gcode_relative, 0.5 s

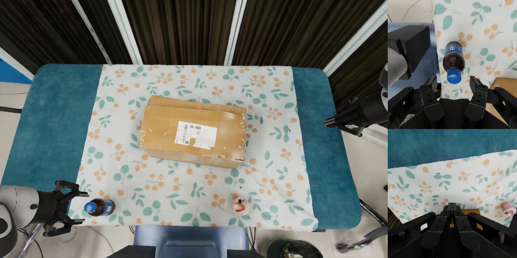R 520 -426 244, 5 37 -93, -99 14 0, 1. L 245 322 186, 1 -35 -94, 100 4 -1, 59. Camera 256 -13 839, 36 2 -93, 4 -100 -1

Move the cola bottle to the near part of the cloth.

T1 G91 G1 X0.0 Y0.0 Z0.0 A0.0 B0.0 C0.0 S0.2
T2 G91 G1 X0.2 Y-4.6 Z-12.4 A-0.1 B-0.1 C0.0 S60.0
